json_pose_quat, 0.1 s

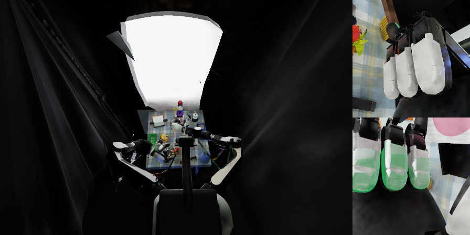R 549 4 104, 61 -5 -79, -7 -100 1, 61, tips 47 120 71, 59 39 84, 27 85 -5, 45 78 -12, 57 80 -32. L 296 63 86, 38 -65 -66, -86 -51 0, 90, tips 31 -132 75, 37 -17 85, 18 -76 6, 34 -76 -8, 49 -75 -21. Camera -171 38 1256, 55 -1 -84, -1 -100 0
{"right": {"position": [0.549, 0.004, 0.104], "rotation": [0.014, 0.945, -0.030, 0.324], "gripper": 0.061, "thumb": [0.047, 0.120, 0.071], "index": [0.059, 0.039, 0.084], "middle": [0.027, 0.085, -0.005], "ring": [0.045, 0.078, -0.012], "little": [0.057, 0.080, -0.032]}, "left": {"position": [0.296, 0.063, 0.086], "rotation": [0.203, 0.791, -0.452, 0.358], "gripper": 0.090, "thumb": [0.031, -0.132, 0.075], "index": [0.037, -0.017, 0.085], "middle": [0.018, -0.076, 0.006], "ring": [0.034, -0.076, -0.008], "little": [0.049, -0.075, -0.021]}}

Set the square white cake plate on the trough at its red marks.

{"right": {"position": [0.554, 0.004, 0.100], "rotation": [0.016, 0.945, -0.029, 0.324], "gripper": 0.047, "thumb": [0.047, 0.121, 0.071]}, "left": {"rotation": [0.203, 0.791, -0.453, 0.358], "gripper": 0.095, "index": [0.037, -0.018, 0.085]}}
